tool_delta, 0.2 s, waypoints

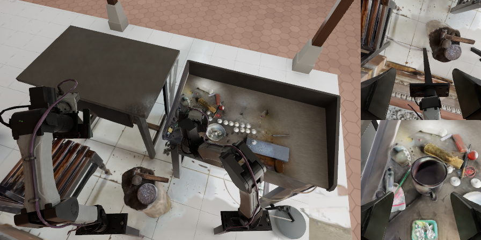R 69 873 550, 16 22 96, 98 2 -17, 87. L -377 670 351, 1 88 48, 100 -1 1, 87. Camera 987, 0 85 52, 100 0 0

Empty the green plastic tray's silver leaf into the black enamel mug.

R497500438498498502501 L500500500
